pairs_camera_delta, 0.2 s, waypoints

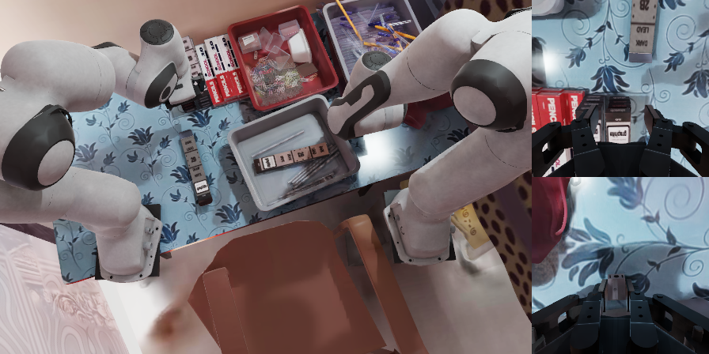R 235 -138 1267, -5 38 92, 30 89 -35, 20. L -228 -220 1195, -1 24 97, -94 34 -10, 52. Camera 1201, -1 -31 -95

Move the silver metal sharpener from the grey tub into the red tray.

R: position x=+3 y=-2 z=-9 rotation rx=-0.3 ry=+0.5 rz=+0.3 grip=-20 | L: position x=+0 y=+2 z=+6 rotation rx=+0.1 ry=+0.0 rz=+0.0 grip=-40
